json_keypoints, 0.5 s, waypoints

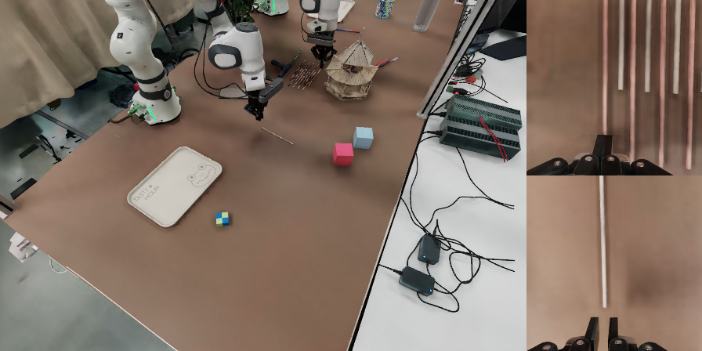R 404 -400 63, 11 -2 -99, -15 -99 0, 13. L 470 116 15, 7 -10 -99, -100 -2 -7, 3. Camera 857 -1141 858, -30 50 -81, 87 49 -2
{"right": {"points": [391.7, -398.2, 182.8, 406.8, -383.7, 63.5, 401.9, -416.7, 63.5]}, "left": {"points": [461.4, 127.9, 134.6, 458.5, 115.8, 14.7, 481.2, 116.2, 16.3]}}

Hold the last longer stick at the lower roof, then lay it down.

{"right": {"points": [411.1, -399.6, 153.3, 427.1, -378.5, 33.9, 420.3, -424.7, 34.0]}, "left": {"points": [459.5, 132.3, 154.2, 451.7, 120.2, 34.0, 484.5, 120.7, 36.3]}}
